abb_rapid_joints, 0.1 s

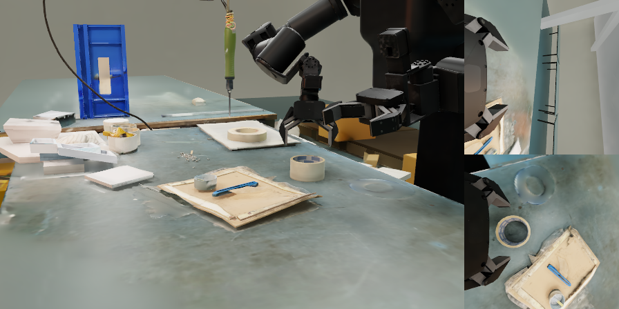R joints -58 -24 79 -110 -105 68 -51, 296 51 70, 16 31 -94, 90 -44 0, 103. L joints 27 22 23 -136 34 32 13, 429 400 201, 95 19 -25, 19 -98 1, 107. Camera 860 1074 346, -32 -91 -24, -94 33 0
T_ROB_R: MoveAbsJ [-58.1,-24.0,78.6,-109.7,-104.7,68.0,-51.5], vmax, fine, tool0;
T_ROB_R: g_MoveTo 102.9;
T_ROB_L: MoveAbsJ [26.5,21.8,22.5,-135.5,33.9,32.3,13.4], vmax, fine, tool0;
T_ROB_L: g_MoveTo 106.6;

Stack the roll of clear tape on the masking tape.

T_ROB_R: MoveAbsJ [-56.9,-23.5,79.7,-108.1,-99.7,67.1,-47.8], vmax, fine, tool0;
T_ROB_R: g_MoveTo 103.5;
